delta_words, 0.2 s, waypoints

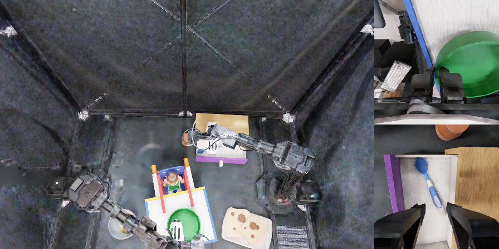R 121 1134 448, -1 98 17, 6 -17 98, 27. L -16 1072 -8, 31 95 3, 1 -4 100, 5. Camera 1260, 0 90 43, 100 0 0

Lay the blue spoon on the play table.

R right 8 down 18 away 1 tipnear 1 ccw 1 tipright 2 close 1 L right 1 up 9 near 2 tipnear 1 tipright 1 close 5
